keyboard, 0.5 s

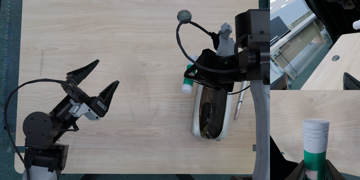R 138 648 100, -51 86 2, 81 49 -32, 24. L -77 616 97, 69 5 72, 61 49 -62, 68. Camera 860, -1 100 10, 100 1 0

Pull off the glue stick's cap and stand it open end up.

R> a29 r11 w9 k3 e3 j11 x24 L> d45 f19 w27 i15 e13 j1 x7
